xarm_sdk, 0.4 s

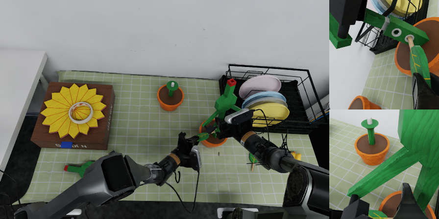R 349 -278 196, 78 36 -52, 42 -91 1, 37. L 297 -193 102, 67 -69 -27, -57 -25 -78, 6. Camera 5 -2 893, 47 -7 -88, -1 -100 8
right.set_servo_cartesian([349.4, -277.8, 195.7, 178.5, -58.8, 26.3])
right.set_gripper_position(314)
left.set_servo_cartesian([296.9, -192.8, 101.5, -109.2, -33.9, -124.5])
left.set_gripper_position(53)

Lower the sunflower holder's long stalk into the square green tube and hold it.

right.set_servo_cartesian([349.5, -277.8, 195.6, 178.5, -58.8, 26.3])
right.set_gripper_position(316)
left.set_servo_cartesian([303.3, -208.3, 102.7, -109.0, -33.8, -124.9])
left.set_gripper_position(0)
